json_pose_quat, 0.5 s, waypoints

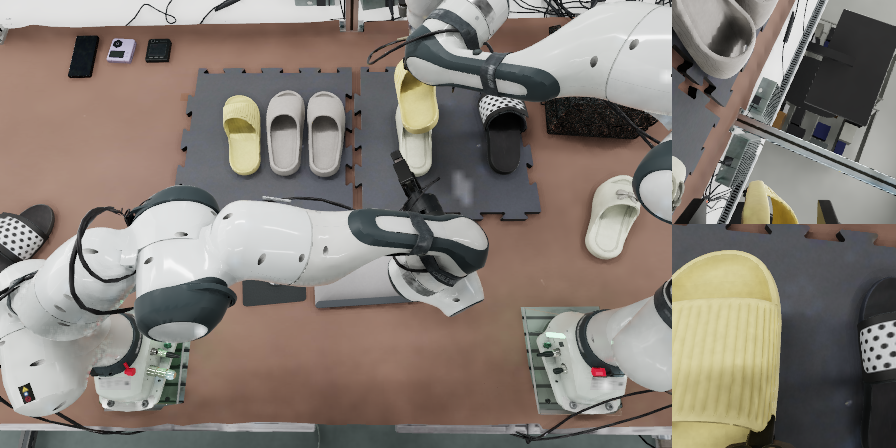R 586 -187 253, 13 -22 -97, -2 -98 22, 1. L 376 -103 229, 95 27 -19, 7 38 92, 67. Camera -44 24 1036, 32 2 -95, 0 -100 -2
{"right": {"position": [0.586, -0.187, 0.253], "rotation": [0.110, 0.992, 0.000, 0.066], "gripper": 0.001}, "left": {"position": [0.376, -0.103, 0.229], "rotation": [0.469, 0.348, 0.687, 0.432], "gripper": 0.067}}

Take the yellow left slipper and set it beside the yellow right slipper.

{"right": {"position": [0.576, -0.129, 0.255], "rotation": [0.145, 0.985, -0.014, 0.094], "gripper": 0.000}, "left": {"position": [0.374, -0.101, 0.231], "rotation": [0.468, 0.348, 0.689, 0.430]}}
